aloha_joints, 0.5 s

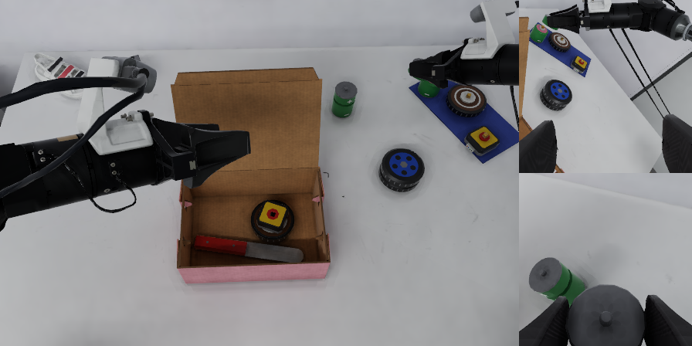R joints -13 125 -94 65 54 -73, 532 -254 125, 52 62 -59, 52 -78 -36, 38. L joints -19 67 -55 -73 45 40, 262 50 317, 42 -85 -32, -58 -53 62, 57. Camera 5 1 706, 49 2 -87, 1 -100 -2
[-0.325, 1.171, -0.966, -1.276, 0.790, 0.699, 0.64, -0.220, 2.182, -1.647, 1.128, 0.949, -1.268, 0.43]

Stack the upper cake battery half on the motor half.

[-0.279, 1.176, -0.956, -1.433, 0.869, 0.764, 0.64, -0.160, 1.993, -1.455, 1.158, 1.011, -0.828, 0.00]
